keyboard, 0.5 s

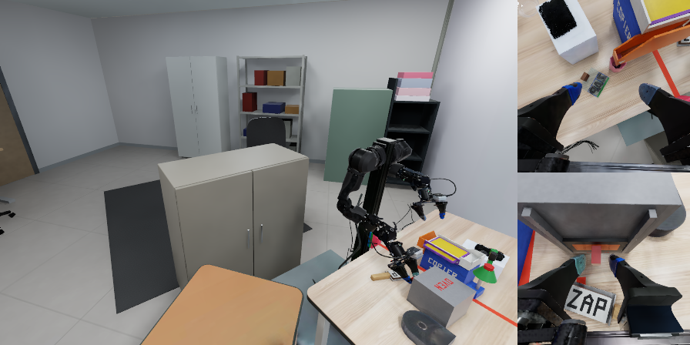R 636 793 755, 35 63 -69, -89 0 -45, 37. L 883 692 1050, 10 76 -64, -99 1 -14, 94. Camera 843, 0 39 92, 100 0 0

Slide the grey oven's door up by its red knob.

R> d1 r1 s1 x7
